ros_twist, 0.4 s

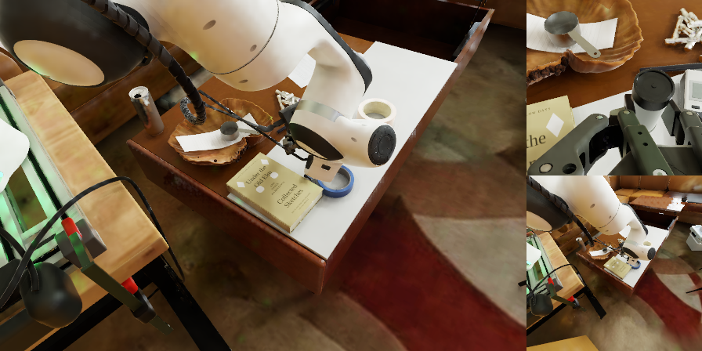R 565 -145 86, 16 80 -58, 98 -18 1, 31. Camera 141 -592 699, 36 51 -78, 75 -65 -9

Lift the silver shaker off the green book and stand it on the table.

twist: {linear: {x: -0.001, y: 0.000, z: -0.001}, angular: {x: -0.01, y: 0.00, z: 0.00}}
gripper: {position: 0.000}
